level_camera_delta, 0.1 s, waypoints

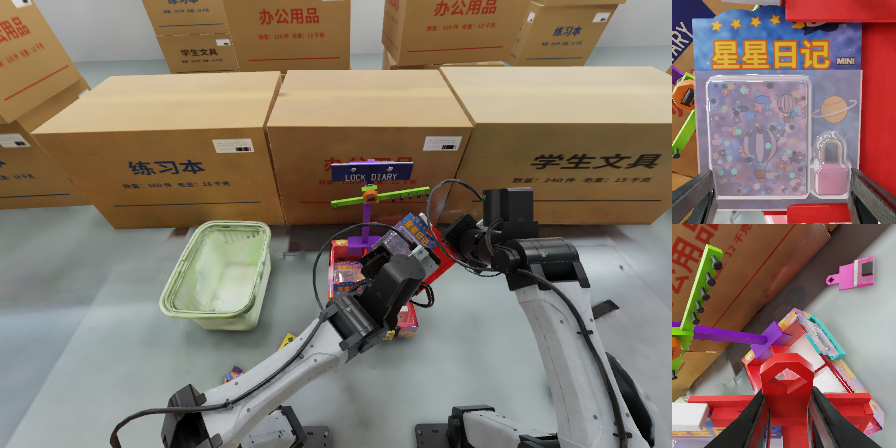R 240 478 396, -11 68 72, 68 58 -44, 26. L 118 511 368, 29 37 88, 68 57 -47, 78. Camera 822, -2 73 68, 100 2 0

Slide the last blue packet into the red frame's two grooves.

R500499501501500500488 L512511492501500501489
